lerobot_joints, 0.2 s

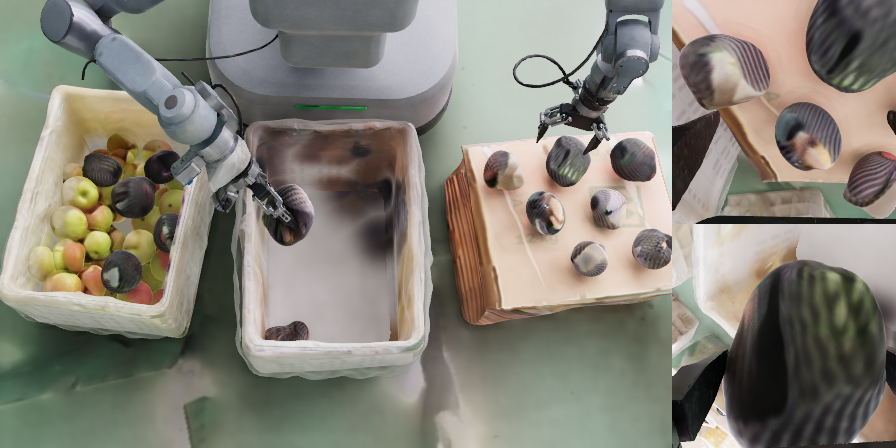R joints -54 40 11 131 159 10 70, 366 -76 405, 30 57 -77, -73 -38 -56, 92. L joints 14 34 64 -119 103 -27 -20, 176 474 326, 25 -19 -95, 17 97 -15, 101. Camera 933 -4 1924, -34 1 -94, -2 100 2
{"right_j1.pos": -53.7, "right_j2.pos": 39.9, "right_j3.pos": 10.8, "right_j4.pos": 130.5, "right_j5.pos": 159.5, "right_j6.pos": 10.0, "right_j7.pos": 69.6, "right_grip.pos": 90, "left_j1.pos": 13.7, "left_j2.pos": 34.2, "left_j3.pos": 64.4, "left_j4.pos": -119.0, "left_j5.pos": 103.1, "left_j6.pos": -26.7, "left_j7.pos": -19.7, "left_grip.pos": 100}

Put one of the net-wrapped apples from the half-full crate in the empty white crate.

{"right_j1.pos": -51.0, "right_j2.pos": 44.3, "right_j3.pos": 8.1, "right_j4.pos": 129.4, "right_j5.pos": 158.3, "right_j6.pos": 10.1, "right_j7.pos": 73.2, "right_grip.pos": 79, "left_j1.pos": 15.7, "left_j2.pos": 34.5, "left_j3.pos": 64.5, "left_j4.pos": -116.5, "left_j5.pos": 102.3, "left_j6.pos": -25.9, "left_j7.pos": -20.9, "left_grip.pos": 100}
